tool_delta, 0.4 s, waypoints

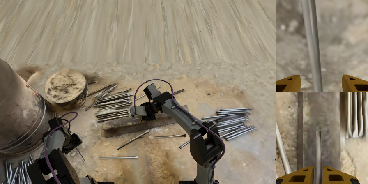R 28 832 314, -49 87 -6, -21 -4 98, 6. L -338 910 176, 0 100 1, 78 0 63, 40. Camera 937, 1 87 50, 100 -1 0

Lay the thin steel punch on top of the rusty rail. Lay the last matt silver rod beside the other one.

R509506494494503499494 L503496508500500496501
